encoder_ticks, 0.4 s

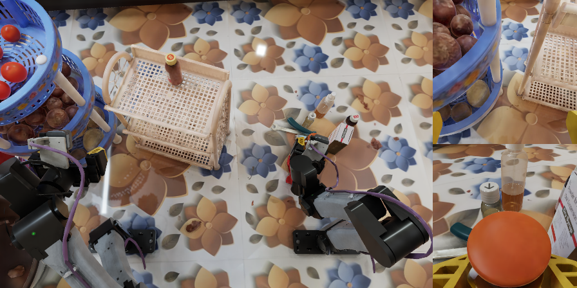R joints 30 84 9 47 47 21, 300 -275 72, 89 -33 -32, -35 -94 1, 44. L joints 39 40 64 -66 33 24, 194 353 305, 83 -3 -56, -2 -100 2, 93. Camera -26 23 987, 33 0 -94, 0 -100 0
2395,3009,2146,2587,2585,2285,44,2493,2509,2778,1302,2423,2326,93

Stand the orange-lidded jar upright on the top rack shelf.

2397,2942,2172,2497,2584,2286,39,2493,2509,2778,1302,2423,2326,93
